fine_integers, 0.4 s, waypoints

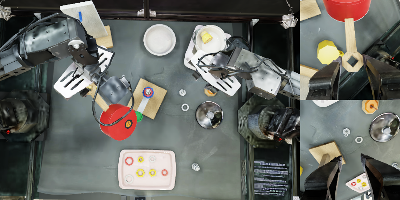R 122 -188 196, -2 5 -100, -65 -76 -3, 31. L 80 143 291, -32 11 -94, -74 59 33, 36. Camera 3 -17 860, 9 -1 -100, 3 -100 1
12245,-18802,19606,-29035,10781,616,3077,8016,14338,29143,12680,-25784,-3617,3553

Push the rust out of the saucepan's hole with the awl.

12221,-26875,13854,-29496,10686,-50,2950,9123,5529,24580,10906,-21272,1435,0
